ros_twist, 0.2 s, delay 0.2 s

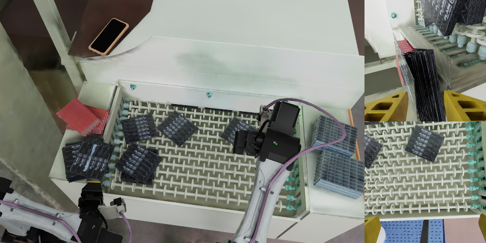R 276 -352 425, 46 3 -89, 0 -100 -3, 94. L 140 110 264, 91 13 -39, -40 -1 -92, 34. Camera -147 -201 1213, 51 8 -86, 15 -99 0

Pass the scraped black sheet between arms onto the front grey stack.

right_twist: {linear: {x: 0.000, y: 0.000, z: 0.000}, angular: {x: 0.00, y: 0.00, z: 0.00}}
right_gripper: {position: 0.094}
left_twist: {linear: {x: 0.002, y: 0.001, z: 0.000}, angular: {x: 0.01, y: -0.01, z: -0.01}}
left_gripper: {position: 0.034}
